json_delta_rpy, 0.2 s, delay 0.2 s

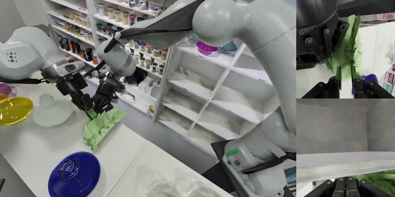R 269 115 14, -82 41 -40, -44 -90 0, 0. L 252 112 68, -46 -46 -76, -55 -53 65, 22. Camera -112 2 538, 65 -21 -72, -20 -97 10

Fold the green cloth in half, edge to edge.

{"left": {"position": {"x": -2.4, "y": -4.5, "z": 17.0}, "rotation": {"roll": 5.7, "pitch": -5.8, "yaw": 0.1}, "grip": 0.20}}
